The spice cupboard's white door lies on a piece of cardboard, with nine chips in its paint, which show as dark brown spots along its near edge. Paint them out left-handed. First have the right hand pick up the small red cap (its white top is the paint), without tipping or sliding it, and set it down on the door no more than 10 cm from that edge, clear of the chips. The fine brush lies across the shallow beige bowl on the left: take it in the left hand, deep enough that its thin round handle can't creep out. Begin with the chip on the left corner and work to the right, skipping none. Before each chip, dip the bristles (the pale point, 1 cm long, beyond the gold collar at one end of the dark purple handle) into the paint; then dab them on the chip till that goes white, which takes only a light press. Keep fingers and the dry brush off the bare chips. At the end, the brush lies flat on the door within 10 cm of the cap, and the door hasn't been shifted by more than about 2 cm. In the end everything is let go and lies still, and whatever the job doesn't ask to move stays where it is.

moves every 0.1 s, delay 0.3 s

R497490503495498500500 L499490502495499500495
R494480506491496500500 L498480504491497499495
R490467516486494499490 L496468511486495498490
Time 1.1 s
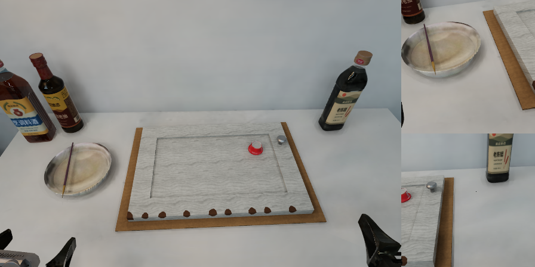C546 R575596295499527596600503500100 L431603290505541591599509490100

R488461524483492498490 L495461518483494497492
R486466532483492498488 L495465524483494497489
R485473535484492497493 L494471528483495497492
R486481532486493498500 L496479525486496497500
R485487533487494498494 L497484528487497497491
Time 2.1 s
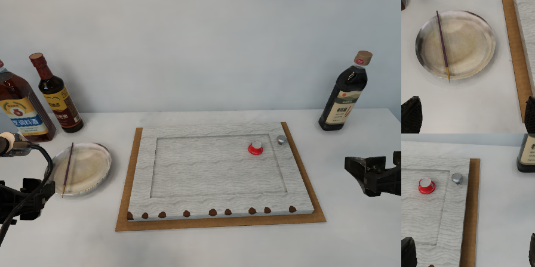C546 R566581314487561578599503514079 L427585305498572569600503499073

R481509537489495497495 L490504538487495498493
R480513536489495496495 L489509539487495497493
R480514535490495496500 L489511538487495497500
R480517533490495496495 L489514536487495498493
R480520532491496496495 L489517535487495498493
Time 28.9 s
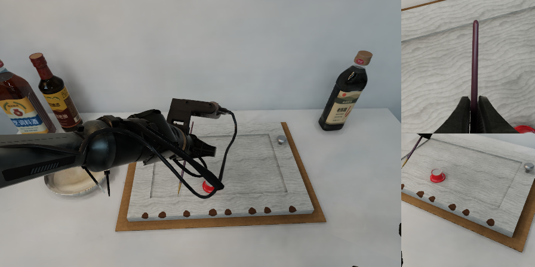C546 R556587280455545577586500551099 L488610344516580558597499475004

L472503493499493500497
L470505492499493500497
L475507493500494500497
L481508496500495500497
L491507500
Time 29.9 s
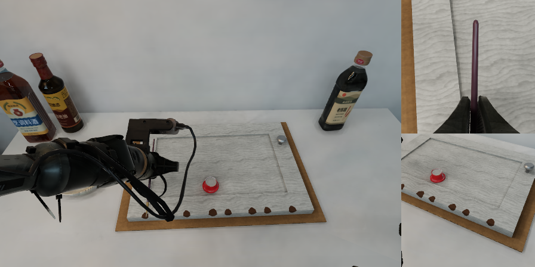C546 R556587280455545577586500551099 L469617337506582557600499491004

L507477511501502500497
L518471512502504500497
L529473513503506499497
L537477512503508499497
L532486509502507500497
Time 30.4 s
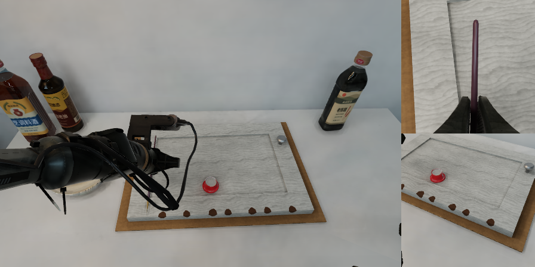C546 R556587280455545577586500551099 L470615340507582557599499489004

L532490509501507500497
L535491510502507500497
L531492509502506500497
L533493509502507500497
L535493510502507500497
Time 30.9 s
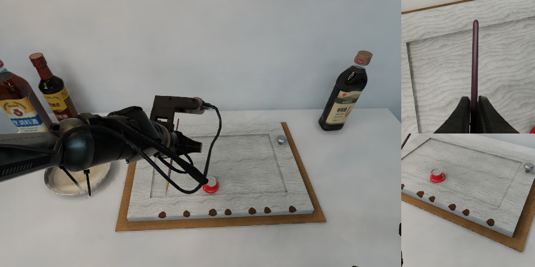C546 R556587280455545577586500551099 L484607345514579560598498479004

L530494508501507500497
L533494508502507500497
L534495509502507500497
L531496508502506500497
L528498507501506500497
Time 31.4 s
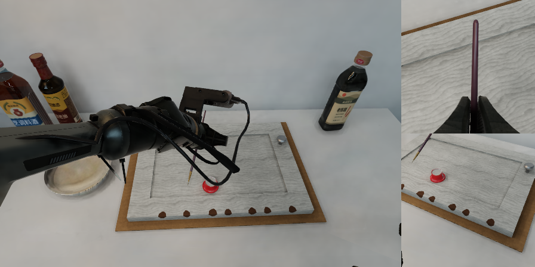C546 R556587280455545577586500551099 L498605349521577561595499468004

L524501506501505500497
L521502506501504500497
L514501503
L507503501
L503505501
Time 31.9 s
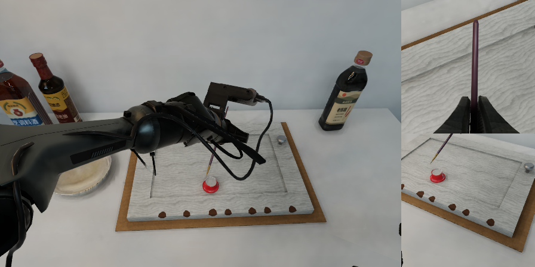C546 R556587280455545577586500551099 L510605353527575561592500460004

L501506501
L500507500
L500508500
L500508500
L500509500
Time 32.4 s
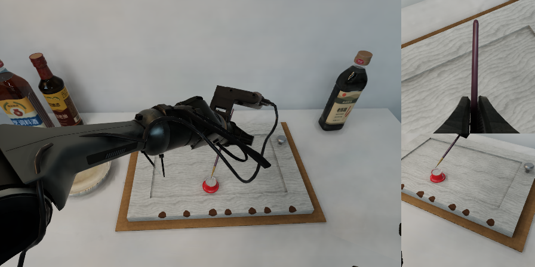C546 R556587280455545577586500551099 L512608353528575560591500459004

L500507500
L500504500
hold
hold
hold
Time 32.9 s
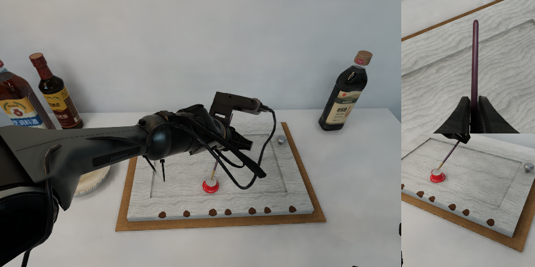C546 R556587280455545577586500551099 L512611353528575560591500459004

L500493501
L500487501
L490486496499498500497
L479485492498495500497
L467489487497492500497
L460495483496490500497
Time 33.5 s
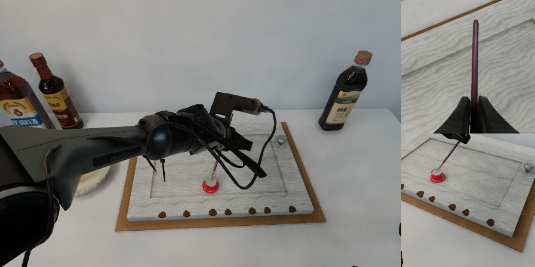C546 R556587280455545577586500551099 L512611353527575560591500458004

L468498489497492500497
L468500490498492501497
L464501488498492501497
L470500490498493501497
L469502490498493501497
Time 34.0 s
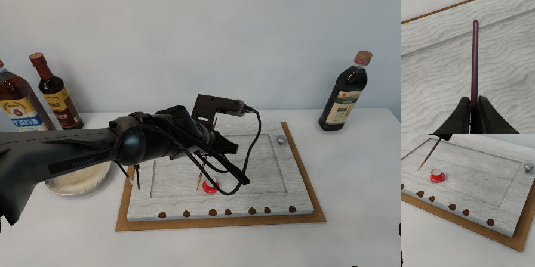C546 R556587280455545577586500551099 L502609347523578559594499466004

L466505488498492500497
L471504490498493500497
L471505491499493500497
L471505490499493500497
L476506492499494500497
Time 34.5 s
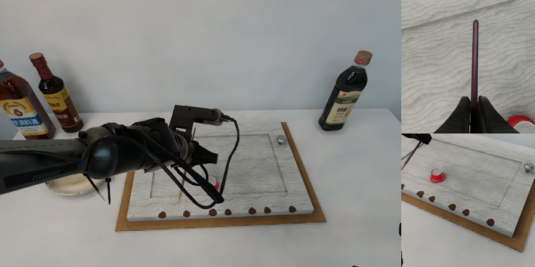C546 R556587280455545577586500551099 L489612341516580557597499474004

L484507496500496500497
L492506500
L496506503
L497508505
L497511505
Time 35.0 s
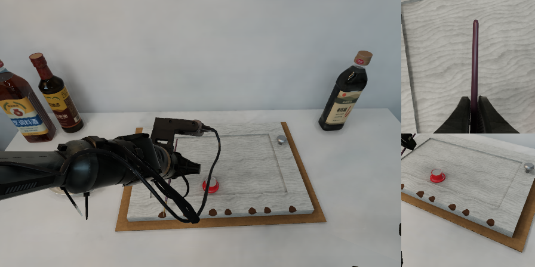C546 R556587280455545577586500551099 L481616337511582556598500481004

L496499507
L495486509
L506477512501501500497
L517471514502503500497
L527472516503505499497
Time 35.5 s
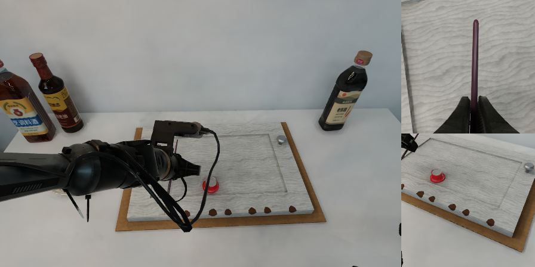C546 R556587280455545577586500551099 L481618338512581558598499481004

L534477515503507499497
L528487511502506500497
L529490511501506500497
L532490513502507500497
L526492511502506500497
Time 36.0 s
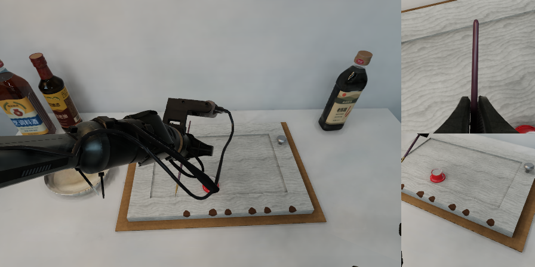C546 R556587280455545577586500551099 L490608344517578560597498475004

L529493510502506500497
L532494512502507500497
L527494510502505500497
L525498509502505500497
L522501508501504499497
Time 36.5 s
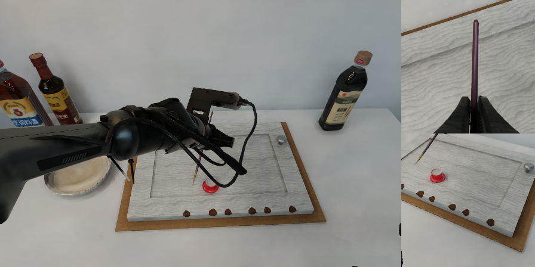C546 R556587280455545577586500551099 L502606350523576560594499466004

L520501508501504500497
L514500505501503500497
L507502502
L503505500
L501507500
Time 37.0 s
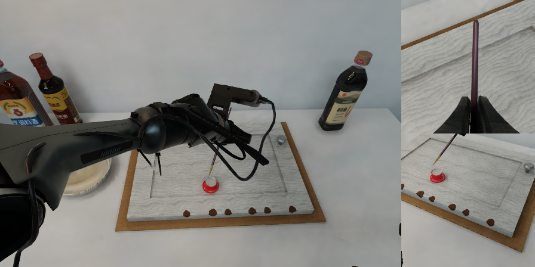C546 R556587280455545577586500551099 L511606353527575560591500459004

L500508500
L500509500
L500508500
L500508500
L500507500
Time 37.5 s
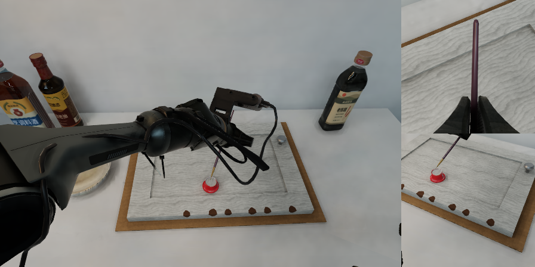C546 R556587280455545577586500551099 L512609353528575560591500458004

L501504500
hold
hold
hold
hold
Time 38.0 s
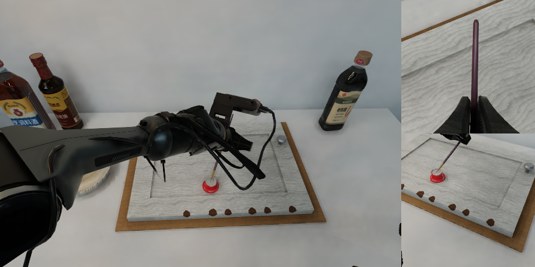C546 R556587280455545577586500551099 L512612353528575561591500458004

L500493500
L500487501
L493486493498498500497
L485485486498496500497
L478490480497494500497
L475498476496494500497
L474506476496494501497
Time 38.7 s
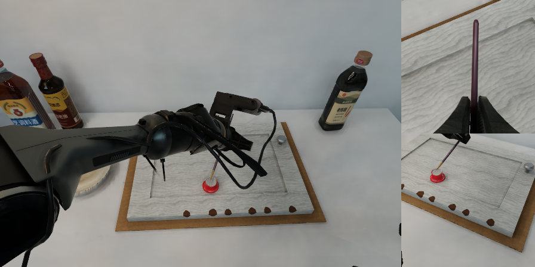C546 R556587280455545577586500551099 L511610352527575560591500458004

L474509476497494502497
L475509476497494501497
L476508477498494501497
L484507484499495500497
L490507491500497499497
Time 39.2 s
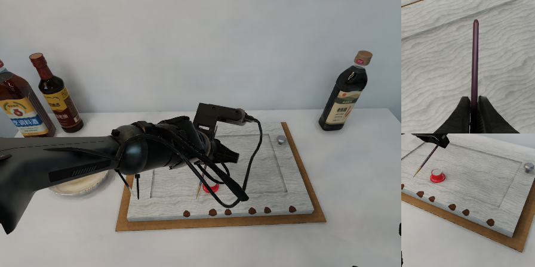C546 R556587280455545577586500551099 L502612342521579557594499466004

L496506497
L499505501
L499506503
L499509504
L497499506
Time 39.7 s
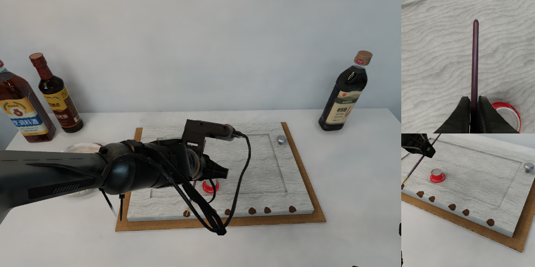C546 R556587280455545577586500551099 L496617337518580557596499470004

L496487508
L505478514501502501497
L511471519502502500497
L518471523503503500497
L520477524503504500497
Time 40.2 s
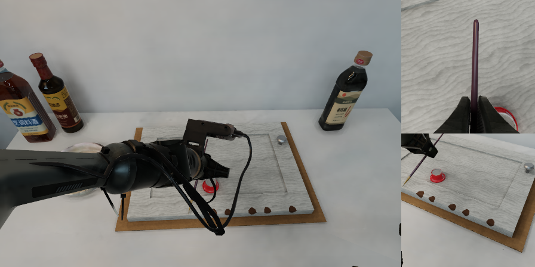C546 R556587280455545577586500551099 L498616338520579557595499469004

L520484524502504500497
L520487523502504500497
L511492516
L510497515501502500497
L510501515501502500497
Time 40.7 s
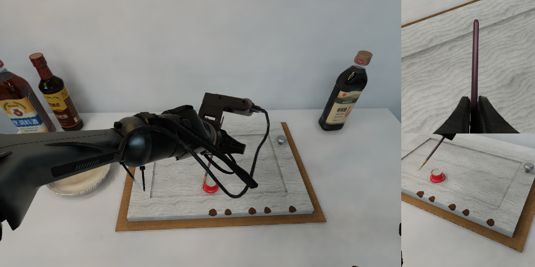C546 R556587280455545577586500551099 L507607347525576560593499462004

L510502516501502499497
L506505511
L501506507
L499507504
L498506503
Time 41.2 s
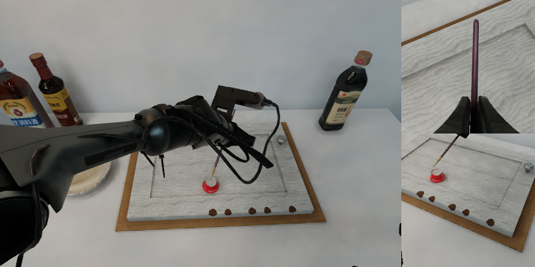C546 R556587280455545577586500551099 L513607352528575560591500458004

L496508502
L496509503
L497509503
L497507503
L496504503
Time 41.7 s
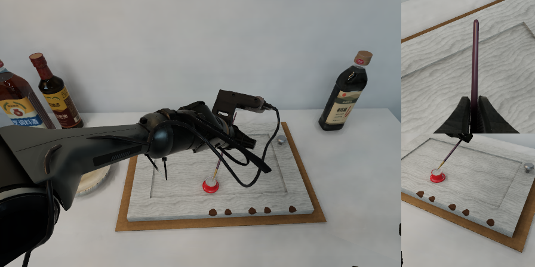C546 R556587280455545577586500551099 L514610353529575560590499457004

L496501502
L497501502
L496500503
L496500503
L497500502
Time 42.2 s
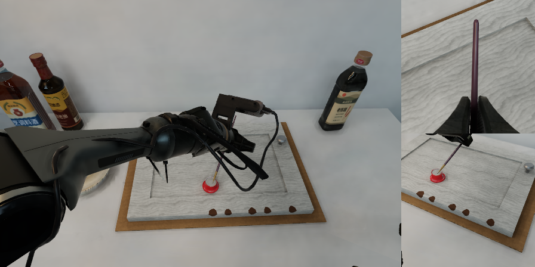C546 R556587280455545577586500551099 L514612353529575560590499457004

L498500501
hold
hold
L499493501
L499486501
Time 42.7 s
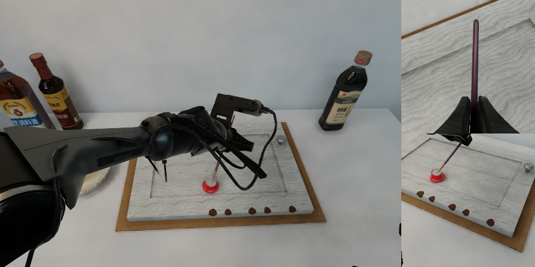C546 R556587280455545577586500551099 L513612353529575560591499458004

L500484491
L502483480499499500497
L502493470498499500497
L504506461
L503512461498500502497
L504510464498499501497
L505506476
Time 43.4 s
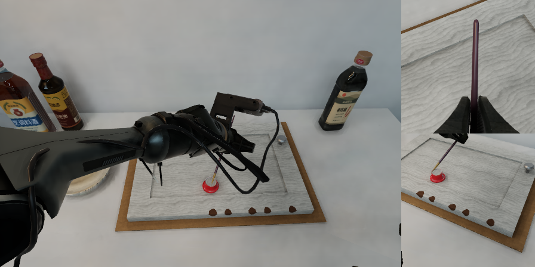C546 R556587280455545577586500551099 L512610348528576559591499459004

L503505485
L502506493
L502506497
L504507500
L503510500
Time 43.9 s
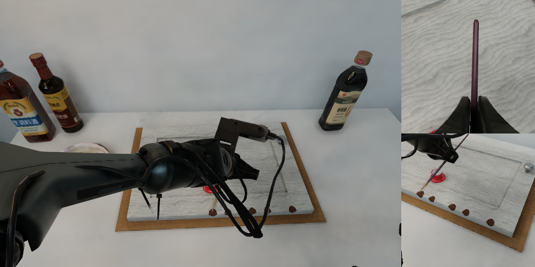C546 R556587280455545577586500551099 L513616337525578557592500460004

L502500503
L501489505
L500481514
L499473522501500500497
L497471530502500500497
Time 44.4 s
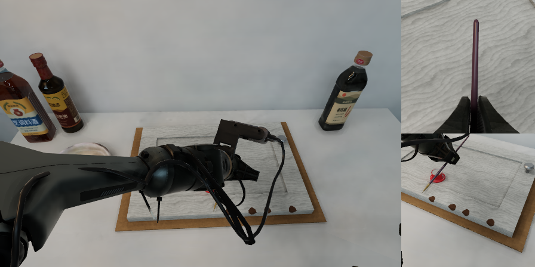C546 R556587280455545577586500551099 L514616337527577558591499459004

L497472533502500500497
L497483532502500500497
L498495526
L499503520500501500497
L500508510
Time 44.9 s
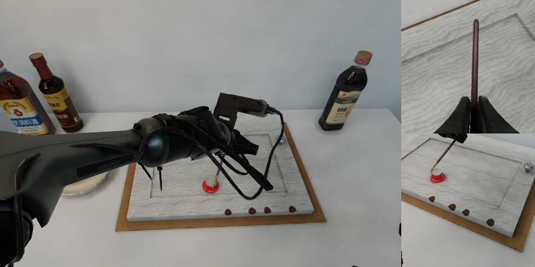C546 R556587280455545577586500551099 L513606348528575560591499458004

L502508504
L504507501
L503508499
L502509498
L502509499
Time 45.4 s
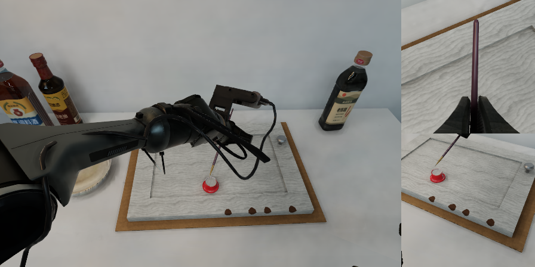C546 R556587280455545577586500551099 L512608354528575560591500458004

L502509499
L502508499
L502505499
L502502499
L502500499
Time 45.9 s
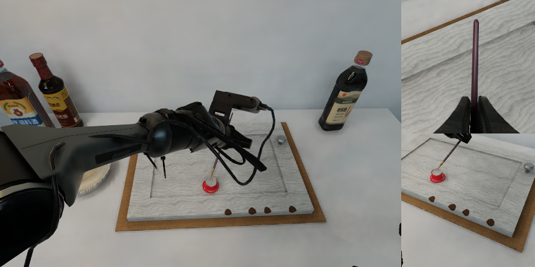C546 R556587280455545577586500551099 L512612354528575560591499458004

L502500499
L502500499
L502500499
L502501499
L502500499
L502500499
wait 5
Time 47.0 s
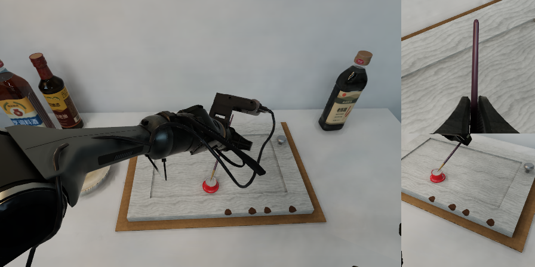C546 R556587280455545577586500551099 L512613354528575560591499458004

L500492499
L501485499
L506483489
L511482480500501500497
L517490470500502499497
L518500465
L514506468499502500497
L513508470
L513506472500502500497
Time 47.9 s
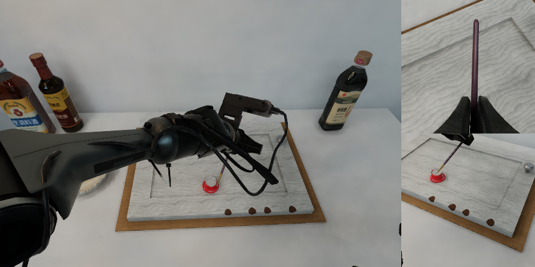C546 R556587280455545577586500551099 L517609347530575559590499456004

L510505480
L505506487
L501507496
L499510500
L499512502
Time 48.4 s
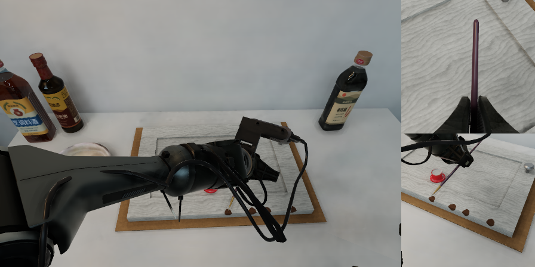C546 R556587280455545577586500551099 L524614336531576557588500453004

L498514503
L497500506
L496488508
L491480516499499501497
L484474524500497501497
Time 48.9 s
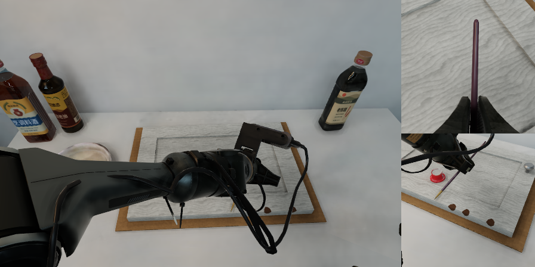C546 R556587280455545577586500551099 L524616336532575558588499453004

L477473531500496500497
L474473535501495500497
L476476532501496500497
L478486528501496500497
L481493524500497499497
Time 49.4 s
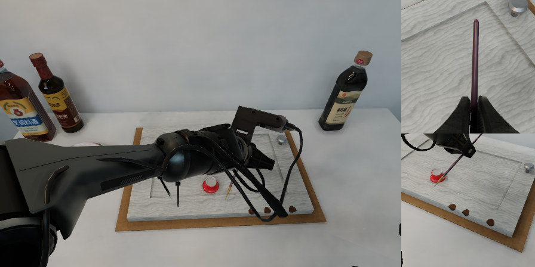C546 R556587280455545577586500551099 L521611343531575558589500454004

L484498521500497499497
L491499514
L496504507
L499507503
L500508502
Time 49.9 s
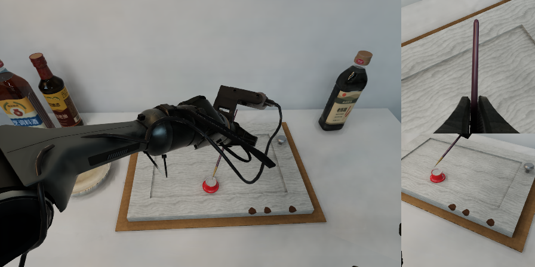C546 R556587280455545577586500551099 L513607353528575560590500457004

L499509501
L498510500
L498511500
L498511500
L498509500
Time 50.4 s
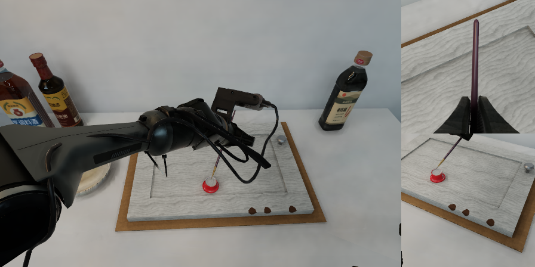C546 R556587280455545577586500551099 L513609354528575560591499458004

L498505500
L499502500
hold
hold
L499501500
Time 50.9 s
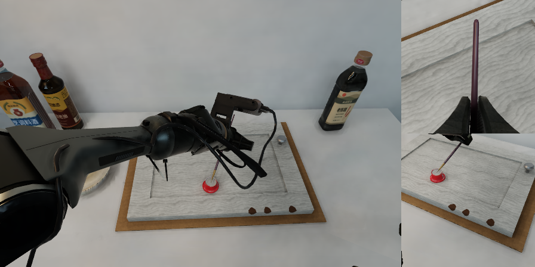C546 R556587280455545577586500551099 L513612354528575560591499458004

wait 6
L500494500
L501487500
L509484493500501500497
L518482486501502500497
L529484478501503499497
L535487474501503498497
L530489477502503498497
L529495478502503499497
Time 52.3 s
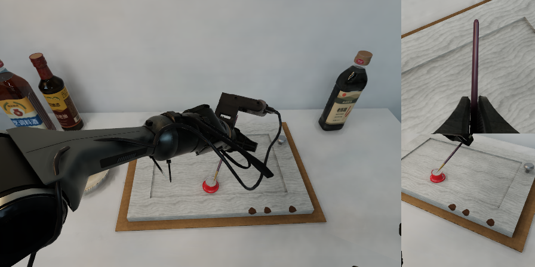C546 R556587280455545577586500551099 L516611351528575559590500457004

L530500478502503499497
L528503479
L527504479501502500497
L526505480501502500497
L519506486
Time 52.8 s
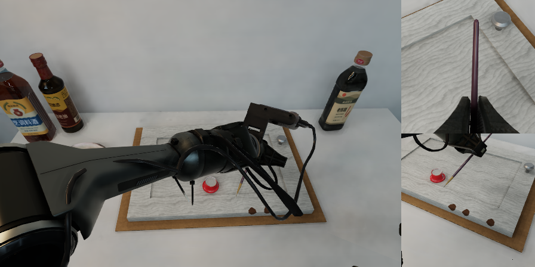C546 R556587280455545577586500551099 L529610341533574559588499452004

L512507492
L505507499
L502507503
L502507504
L502508504
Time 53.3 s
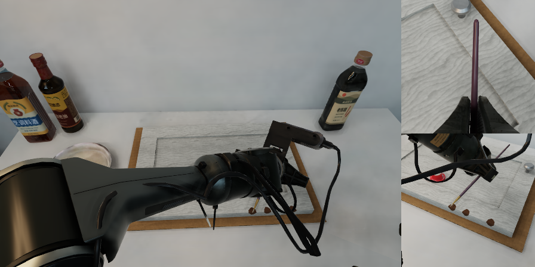C546 R556587280455545577586500551099 L538614334535573558586499449004

L501495506
L500484509
L490478514
L480473519500497500497
L469475524499495500497
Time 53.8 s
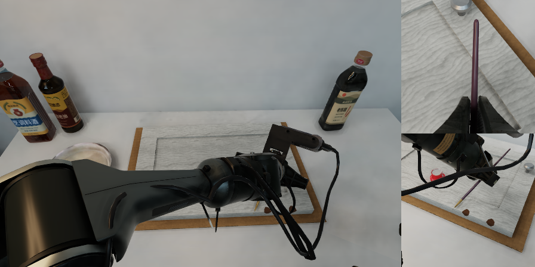C546 R556587280455545577586500551099 L538616335535573559586499449004

L464476526499494500497
L466481523499495501497
L464488523499496501497
L463491523499496501497
L467493520499496501497
